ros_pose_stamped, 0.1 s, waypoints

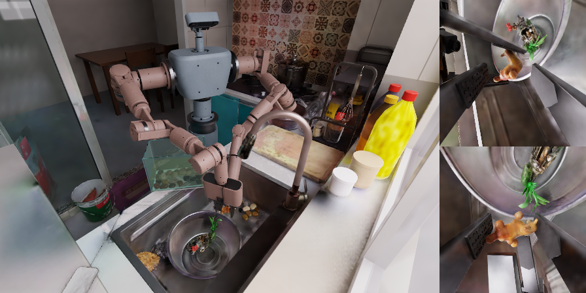R 569 -161 -32, -5 11 -99, -80 -60 -3, 59. L 546 -141 -14, 60 -51 -62, -62 20 -76, 61. Camera 1101 -463 706, -73 38 -56, 46 89 0
right_pose: {position: {x: 0.5686, y: -0.1609, z: -0.0318}, orientation: {x: -0.894, y: 0.445, z: 0.046, w: 0.038}}
right_gripper: {position: 0.0591}
left_pose: {position: {x: 0.5458, y: -0.1408, z: -0.0139}, orientation: {x: -0.474, y: 0.763, z: -0.418, w: 0.131}}
left_gripper: {position: 0.0606}

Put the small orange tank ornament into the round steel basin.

right_pose: {position: {x: 0.5695, y: -0.1600, z: -0.0325}, orientation: {x: -0.893, y: 0.445, z: 0.049, w: 0.037}}
right_gripper: {position: 0.0546}
left_pose: {position: {x: 0.5380, y: -0.1324, z: -0.0028}, orientation: {x: -0.472, y: 0.764, z: -0.420, w: 0.133}}
left_gripper: {position: 0.0607}
